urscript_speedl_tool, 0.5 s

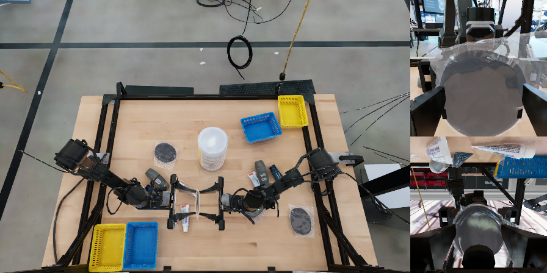R -23 888 138, -100 0 1, -1 0 -100, 66. L -39 864 138, 100 0 -1, -1 0 -100, 65. Camera 1011, 0 91 41, 100 0 0

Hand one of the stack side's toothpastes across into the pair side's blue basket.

speedl(in_tool([0.006, -0.012, -0.077, 0.02, 0.06, -0.06]), a=5) # right
rq_move(176) # right
speedl(in_tool([-0.010, 0.011, -0.048, -0.02, -0.08, 0.11]), a=5) # left
rq_move(0) # left
